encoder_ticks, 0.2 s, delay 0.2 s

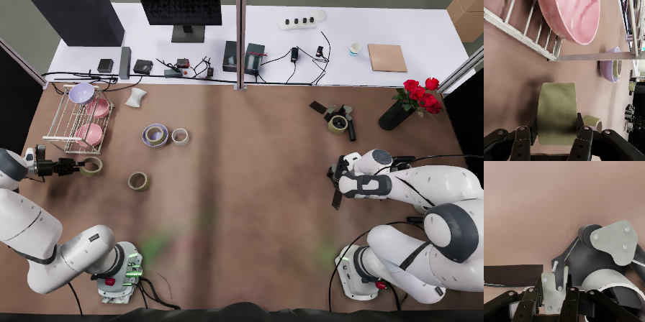R joints -54 -3 60 -165 8 163 -70, 349 -505 51, 0 0 -100, 93 -38 0, 30. L joints 38 34 15 -114 -52 99 65, 415 785 74, 28 -77 -57, 20 -54 82, 49. Camera 3 3 1182, 38 -1 -92, 1 -100 1
1428,2018,2729,174,2135,3905,1257,30,2477,2437,2219,754,1451,3177,2793,49

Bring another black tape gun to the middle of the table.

1428,2018,2728,175,2135,3901,1256,0,2477,2432,2219,749,1451,3178,2793,9
